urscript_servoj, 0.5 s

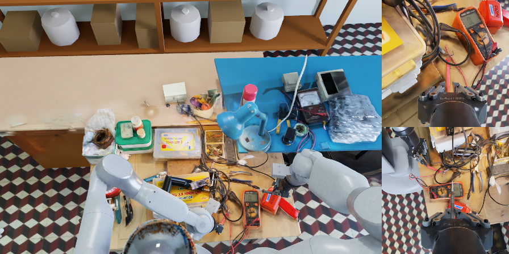R joints -75 -46 9 114 55 -4 -40, 313 -401 239, 2 10 -99, 98 -20 0, 10. L joints 163 91 -87 -104 -139 -2 -50, 233 -193 34, 10 -34 -94, -55 -80 23, 19. Camera -7 -47 1363, 49 -3 -87, -5 -100 1
servoj([-1.3092, -0.8032, 0.1501, 1.9922, 0.9595, -0.0769, -0.7007]) # right
rq_move(230) # right
servoj([2.8410, 1.5900, -1.5265, -1.8089, -2.4262, -0.0348, -0.8743]) # left
rq_move(206) # left

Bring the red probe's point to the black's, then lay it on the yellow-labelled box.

rq_move(255) # right
servoj([2.8549, 1.5960, -1.5186, -1.7911, -2.4150, -0.0354, -0.8680]) # left
rq_move(210) # left
